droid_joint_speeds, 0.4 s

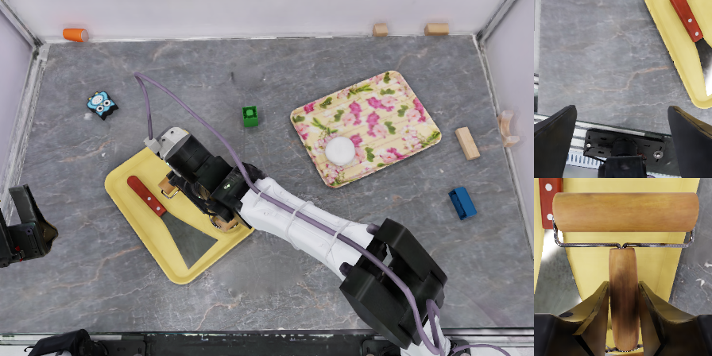R joints 52 120 93 -25 2 2, 318 103 76, 39 47 -79, 76 -65 0, 25. L joints 13 54 71 -72 2 2, 191 344 242, 56 9 -82, 18 -98 1, 84. Camera 64 -39 817, 35 2 -94, 0 -100 -2

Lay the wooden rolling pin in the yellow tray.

[0.02, 0.42, 0.66, -0.25, 0.08, 0.09, 1.00, 0.00, 0.00, 0.00, 0.00, 0.00, 0.00, 0.00]
